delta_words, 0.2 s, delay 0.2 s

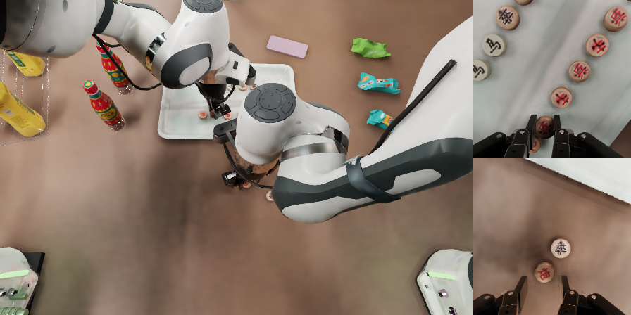R 45 662 230, -2 100 0, 92 2 38, 43. L -47 673 447, 1 100 1, 55 0 -84, 23. Camera 700, 2 91 41, 100 -2 0

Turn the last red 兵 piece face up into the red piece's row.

R left 2 down 10 away 5 ccw 1 tipright 1 close 1 L left 1 tipaway 0 close 23
